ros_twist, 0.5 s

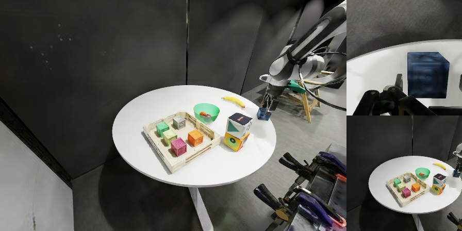R 487 -320 55, 0 1 -100, -58 82 1, 80. Camera 277 484 476, 69 -45 -57, -57 -82 -4

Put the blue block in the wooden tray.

twist: {linear: {x: 0.000, y: 0.000, z: -0.026}, angular: {x: 0.00, y: 0.00, z: 0.00}}
gripper: {position: 0.080}
